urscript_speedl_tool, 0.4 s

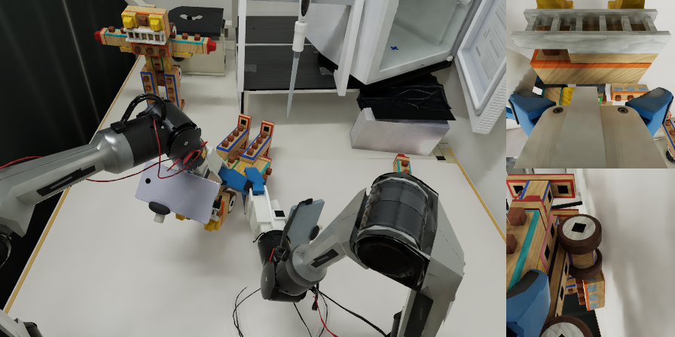R 22 609 506, -14 23 96, -10 96 -25, 29. L -50 592 480, 14 93 34, -93 1 38, 29. Camera 705, 4 75 66, 100 -5 0

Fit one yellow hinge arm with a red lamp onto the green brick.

speedl(in_tool([0.006, 0.001, -0.002, 0.00, 0.01, 0.00]), a=5) # right
rq_move(255) # right
speedl(in_tool([-0.001, 0.004, -0.001, -0.01, 0.00, 0.00]), a=5) # left
rq_move(255) # left
